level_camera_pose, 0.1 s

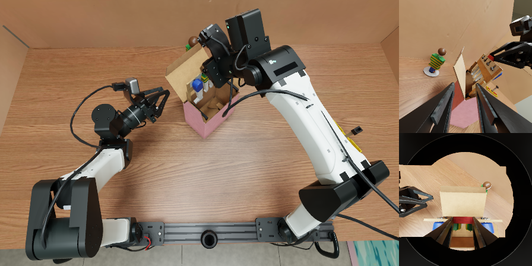R 23 495 380, -50 69 52, 71 -2 70, 36. L -111 569 341, 70 0 71, 58 -58 -57, 39. Camera 784, 0 94 35, 100 0 0
R506624345450569552571498570036 L472642335570500571558442443039

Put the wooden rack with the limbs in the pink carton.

R505626344450570551570499571025 L472642335570500571558442442040
